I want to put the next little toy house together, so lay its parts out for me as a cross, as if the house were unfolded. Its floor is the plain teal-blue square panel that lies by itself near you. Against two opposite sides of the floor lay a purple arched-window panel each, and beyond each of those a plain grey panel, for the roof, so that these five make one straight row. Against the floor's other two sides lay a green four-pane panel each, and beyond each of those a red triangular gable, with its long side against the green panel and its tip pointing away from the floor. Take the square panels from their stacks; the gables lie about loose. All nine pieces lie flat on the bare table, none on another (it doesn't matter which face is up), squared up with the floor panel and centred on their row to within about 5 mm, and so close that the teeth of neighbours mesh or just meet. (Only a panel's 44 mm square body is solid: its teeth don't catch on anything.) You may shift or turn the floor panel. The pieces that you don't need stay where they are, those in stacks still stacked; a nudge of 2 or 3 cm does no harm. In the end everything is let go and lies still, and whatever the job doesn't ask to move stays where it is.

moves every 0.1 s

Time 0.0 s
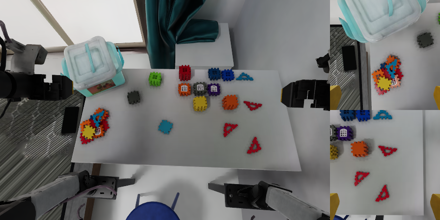C568 R589608303500591543600502497094 L415605312503588548600500494094

R498504502499498500466
R495508504498495500466
R485518513495484499484
R476526523493473499500
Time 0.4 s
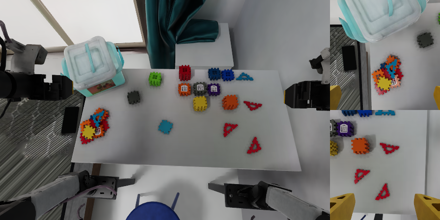C568 R587612305497592538600502503060 L415605312503588548600500494094

R464536532490459497500
R457542535489450496500
R452546537490444494500
R452547538491441493500
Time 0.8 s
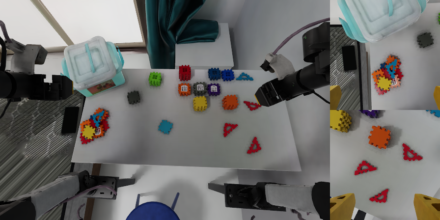C568 R574629314487598516587504549060 L415605312503588548600500494094

R452547542494440491500
R453545547497440490500
R456545549500442488500
R460545549501443487500
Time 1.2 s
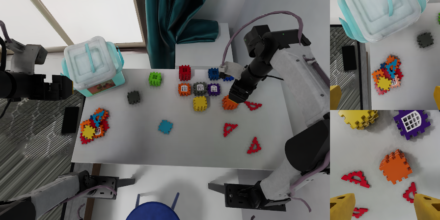C568 R558648326491600497544506590060 L415605312503588548600500494094

R469542545503454489500
R477540541504463491500
R487533533505477494500
R492528527505486497500
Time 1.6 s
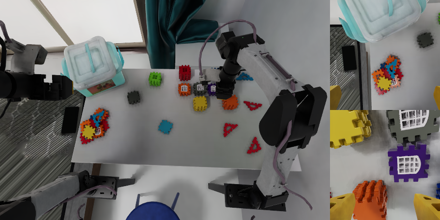C568 R550663337500600495512505599060 L415605312503588548600500494094

R496518520504492499500
R496512515503495499500
R497505512503496499500
R497501511503497500500
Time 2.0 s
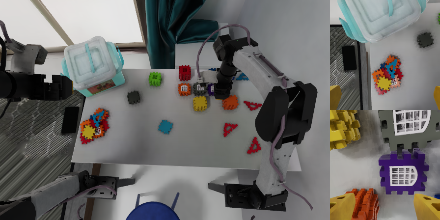C568 R550668339501600495508505600060 L415605312503588548600500494094

R496498510504497500500
R496497510504497500500
R496497510503498500500
R496497509503498500500
